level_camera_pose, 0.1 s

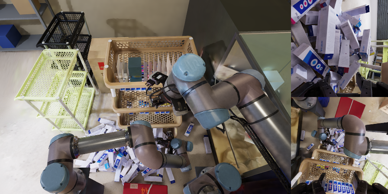R 74 596 368, -12 96 24, -96 -6 -26, 63. L 87 1381 473, -76 56 33, -54 -83 16, 61. Camera 1028, 0 83 56, 100 1 0
R519649342488596524404494474063 L522845368424556533446417516061

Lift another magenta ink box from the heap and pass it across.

L515849369416549525456413521061
